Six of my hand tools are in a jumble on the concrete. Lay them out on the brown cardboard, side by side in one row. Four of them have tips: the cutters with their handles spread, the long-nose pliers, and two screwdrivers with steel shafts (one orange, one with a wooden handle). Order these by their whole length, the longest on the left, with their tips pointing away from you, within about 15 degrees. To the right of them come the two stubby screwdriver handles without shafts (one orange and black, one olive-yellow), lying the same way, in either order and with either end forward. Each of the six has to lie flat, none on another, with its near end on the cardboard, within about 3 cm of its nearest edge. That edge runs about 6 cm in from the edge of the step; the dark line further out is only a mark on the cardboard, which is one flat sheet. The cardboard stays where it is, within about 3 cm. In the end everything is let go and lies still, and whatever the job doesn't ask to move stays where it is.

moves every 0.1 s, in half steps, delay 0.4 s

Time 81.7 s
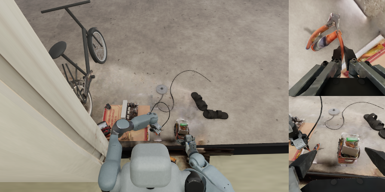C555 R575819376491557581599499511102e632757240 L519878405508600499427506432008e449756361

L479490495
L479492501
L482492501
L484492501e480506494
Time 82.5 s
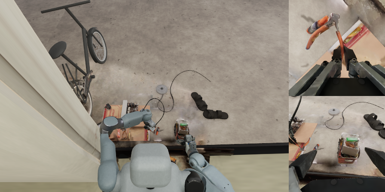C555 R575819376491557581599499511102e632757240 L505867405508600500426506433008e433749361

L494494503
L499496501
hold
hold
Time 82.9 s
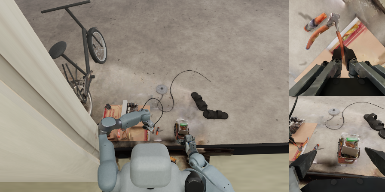C555 R575819376491557581599499511102e632757240 L503867404509600499427506432008e431749360

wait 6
L497500500500492500493
L496500498500484503493
L493502496498474504493
L495504491497466503493
L495504491497462503493
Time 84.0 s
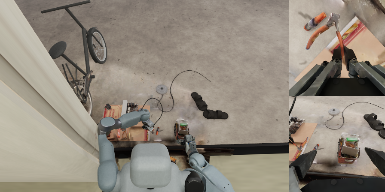C555 R575819376491557581599499511102e632757240 L502866405509600500428506431008e430749360

L490504493498462504493
L493504493498464504493
L493504493500464503493
L493504493500464503493
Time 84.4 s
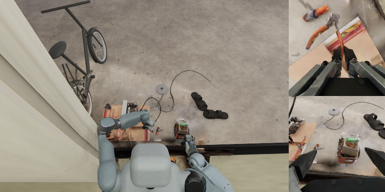C555 R575819376491557581599499511102e632757240 L500866405505600501446504416008e429750359

L493506493499464501493
L494504494500464503493
L490504496500462503493
L482500504504466507493
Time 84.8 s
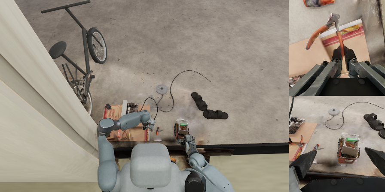C555 R575819376491557581599499511102e632757240 L498866404501600502471502404008e429750359

L469500508505464511493e574388526
L466502508505462511493e570412516
L472502508505462509493
L474502505504464507493
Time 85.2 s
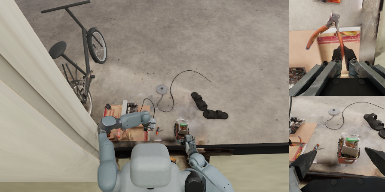C555 R575819376491557581599499511102e632757240 L499867402502600501498501400008e434741361

L480504499504464507493
L483502500506466506493
L482502498506466506493
L482502498504464504493
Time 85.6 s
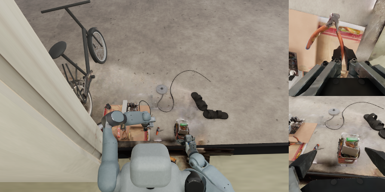C555 R575819376491557581599499511102e632757240 L495867402497600502527503404008e445727364

L486502497504464504493
L486502500504464504493
L489504497504464504493
L489504497506464503493
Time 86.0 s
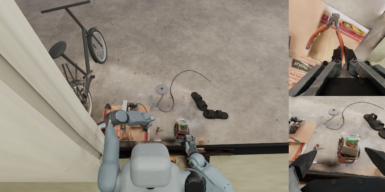C555 R575819376491557581599499511102e632757240 L492868401493600504551507414008e450724364

L492504497506464503493
L489504497506464503493
L492506497507464502493
L490506496507464502493e466530499
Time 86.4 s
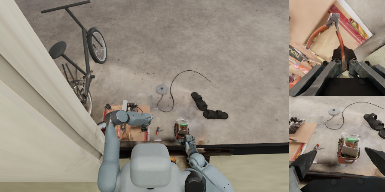C555 R575819376491557581599499511102e632757240 L490868401489599505572512432008e450724364

L489506494506464503493e458540499
L493508490506462500493
L496508493507462502493
L489508494508464503493e468540495
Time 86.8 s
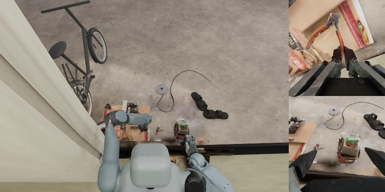C555 R575819376491557581599499511102e632757240 L487868401485599507587517454008e448726364

L490508496508464503493e458550493
L493510490507462499493
L497510491507462499493
L489512494507464502493e475546491
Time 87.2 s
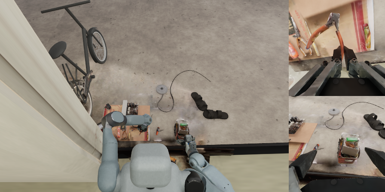C555 R575819376491557581599499511102e632757240 L485869401481598508596520480008e442732364

L490514493507464502493e472554488
L490520493508462500493
L492524494510462502493
L492546494507476502493e493566484
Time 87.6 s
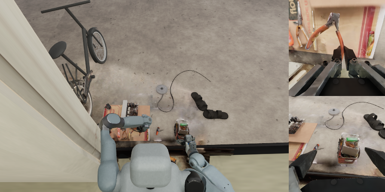C555 R575819376491557581599499511102e632757240 L483871400478597508597521508008e437740363

L496568496503488500493e496582479
L496552490499492499493
L497534497
L501530504e500546483
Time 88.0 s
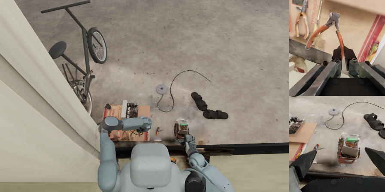C555 R575819376491557581599499511102e632757240 L481875400475596510593520531008e434749360

L499528499e495552480
L499520490
L499506499499498501514
L497502500499500501514e500512494
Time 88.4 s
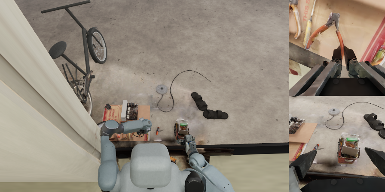C555 R575819376491557581599499511102e632757240 L481884400475596510592520533008e433758358

L500502500500500500512e497512494
L499504496
L499504496
hold
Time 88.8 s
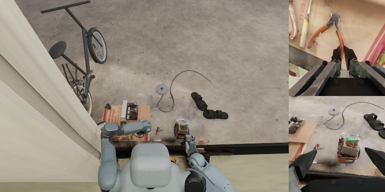C555 R575819376491557581599499511102e632757240 L481886399475596509592520533017e433763356

hold
L500484500
L500468500
L500432503
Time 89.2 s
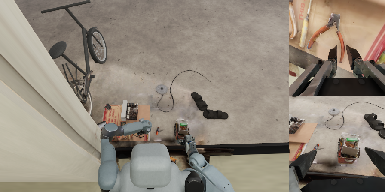C555 R575819376491557581599499511102e632757240 L481886399475596509592520534020e432764355

L503406503e462474498
L506434506e473490495
L511478500
L503500494
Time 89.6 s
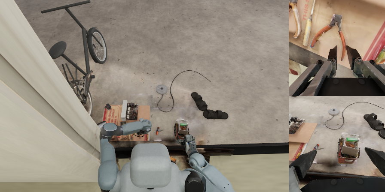C555 R575819376491557581599499511102e632757240 L480880398475596508592521534020e430762355

hold
hold
hold
hold
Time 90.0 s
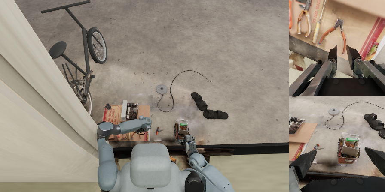C555 R575819376491557581599499511102e632757240 L481872399475597509592520534020e427760355

L513502507501504499500e508498503
L546506522509518495500e524492511
L592510539517536489500e546484520
L628510542520548486500e564478524
L646508535519556485500e576472525
L645504522517558486500e576470522
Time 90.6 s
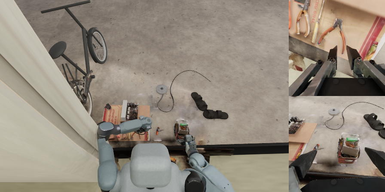C555 R575819376491557581599499511102e632757240 L485873401478597513594518530020e430759356

L626502508514554489500e569470517
L599502494510544493500e558474511
L557502496506528497500e537484507
L520500501503512500500e514492503
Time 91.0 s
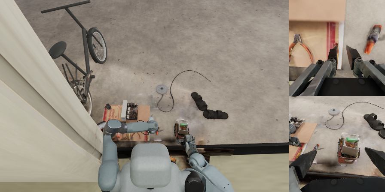C555 R575819376491557581599499511102e632757240 L515874407498595531600504493020e441755360

L498498507
L497498506
L498498504
L498500504
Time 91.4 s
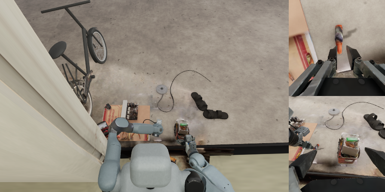C555 R575819376491557581599499511102e632757240 L529875406509594534596501471020e450751362

L498500504
hold
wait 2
L501508507496498498510
L501518513492498500510
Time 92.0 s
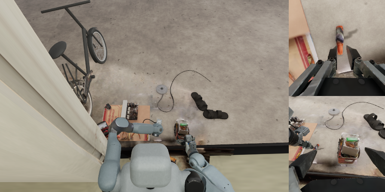C555 R575819376491557581599499511102e632757240 L528875406509594534596502471020e450751362

L498526518489496500519
L501530521487496498514e503548486
L499536520493496498511e503556483
L500542514496494498505
L503538506
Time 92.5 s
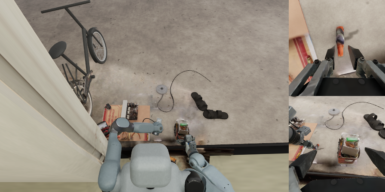C555 R575819376491557581599499511102e632757240 L529878408509595529596500471033e452754361

L503530509
L497522506e502530487
L499514501e495528489
L503506497499498499460
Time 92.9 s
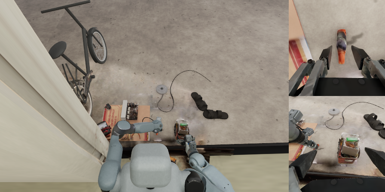C555 R575819376491557581599499511102e632757240 L529885411509596526596499473043e454761359

L499504499499500499460
L497502500500500500468
L497502500500500500480
L497502500500500500480
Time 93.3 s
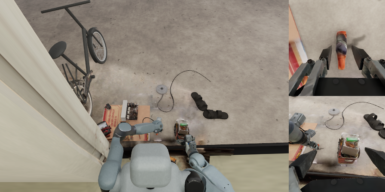C555 R575819376491557581599499511102e632757240 L530887412509596526596499473032e455765357

L499502499500498500480
L499494499
L499486499
L503466500
L504450502
L506438503e472480508
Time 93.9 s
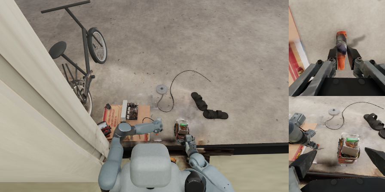C555 R575819376491557581599499511102e632757240 L529887412508596526596499473021e454765358

L506432500e470480506
L509456497
L510482496
L504498496
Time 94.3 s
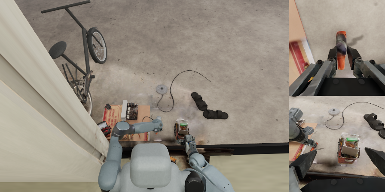C555 R575819376491557581599499511102e632757240 L528879412508596526596500474021e451762359

hold
hold
hold
hold
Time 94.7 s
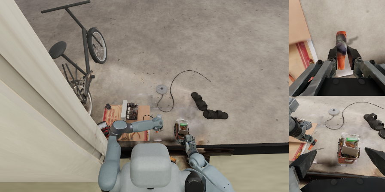C555 R575819376491557581599499511102e632757240 L529874412509596527596499473021e448760360

L499500496e500492503
L489500486500498500490e498474510
L471502475500492503490e495450515
L439508467501488507490e495432518
L403512468504484513490e495418518
L368512468504478518490e493416515
L353508476504476518490e493422510
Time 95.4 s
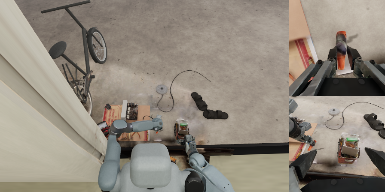C555 R575819376491557581599499511102e632757240 L527874409508596526597498477021e448754361

L365502485505478517490e494434506
L405498493504486513490e497458503
L460498496501496507490e499482501
L492498500
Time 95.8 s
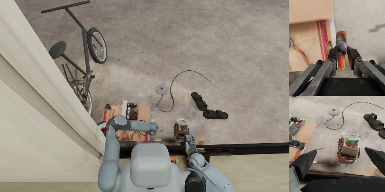C555 R575819376491557581599499511102e632757240 L504877403494596528599508493021e447741364

hold
hold
hold
L500522503
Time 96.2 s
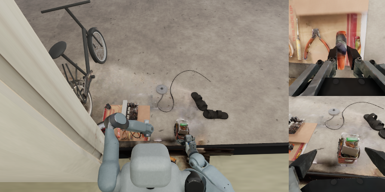C555 R575819376491557581599499511102e632757240 L492876402486595528599514500021e447734364

L500544503
L496550498e482562492
L496540501e471562489
L499526499
L501516499
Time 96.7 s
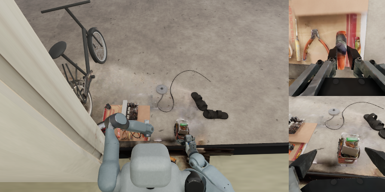C555 R575819376491557581599499511102e632757240 L493880402487595529599514499021e447738364

L497506503500500500514e483520494
L499504501500500500514e482518495
L499504499499498499512
hold
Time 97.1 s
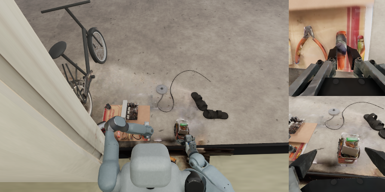C555 R575819376491557581599499511102e632757240 L492886402486595529599514500021e444746363

hold
hold
hold
L500484500
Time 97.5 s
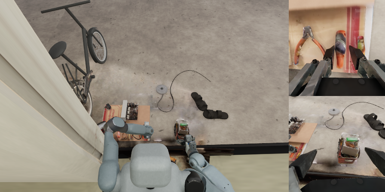C555 R575819376491557581599499511102e632757240 L492886402487595529599514499033e442747362

L500468500
L501432501e456476497
L501406499e442470494
L509436497
L513476496
L502500493
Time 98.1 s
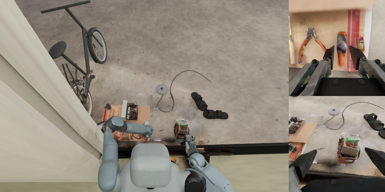C555 R575819376491557581599499511102e632757240 L491880402486595529599515499033e440745362

hold
hold
hold
hold
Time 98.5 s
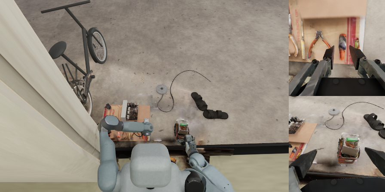C555 R575819376491557581599499511102e632757240 L492872402487595529599514500033e434742362

hold
hold
hold
hold
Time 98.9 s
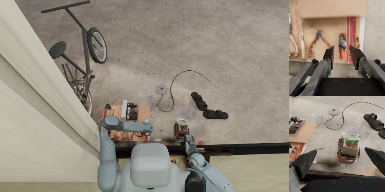C555 R575819376491557581599499511102e632757240 L492872402487595529599514499033e434742362

hold
hold
hold
hold
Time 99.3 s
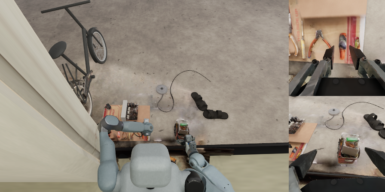C555 R575819376491557581599499511102e632757240 L492872402487595529599514499033e434742362

hold
hold
hold
hold
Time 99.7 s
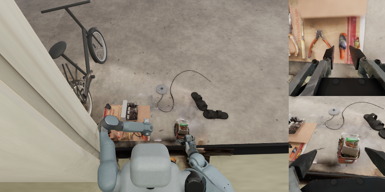C555 R575819376491557581599499511102e632757240 L492872402487595529599514499033e434742362

done
